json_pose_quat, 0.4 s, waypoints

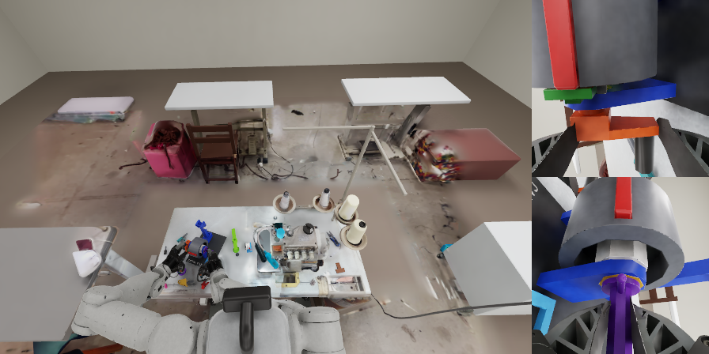R 425 251 77, 86 42 -30, 39 -15 91, 16. L 456 379 64, 85 -34 -41, -38 15 -91, 66. Camera -71 -56 1216, 66 -2 -75, -5 -100 -2
{"right": {"position": [0.425, 0.251, 0.077], "rotation": [0.231, 0.525, 0.610, 0.547], "gripper": 0.016}, "left": {"position": [0.456, 0.379, 0.064], "rotation": [0.306, -0.470, 0.695, -0.450], "gripper": 0.066}}

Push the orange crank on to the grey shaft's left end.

{"right": {"position": [0.426, 0.253, 0.078], "rotation": [0.227, 0.525, 0.611, 0.547], "gripper": 0.001}, "left": {"position": [0.454, 0.372, 0.064], "rotation": [0.304, -0.470, 0.696, -0.451], "gripper": 0.053}}
